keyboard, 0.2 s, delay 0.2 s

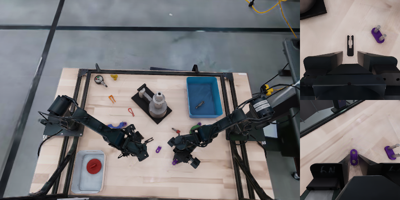R 144 1008 118, -44 77 -46, -72 0 69, 18. L -26 979 214, 50 83 26, 46 0 -89, 26. Camera 1031, 1 91 42, 100 -1 0

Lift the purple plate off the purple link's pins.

R> f4 x18
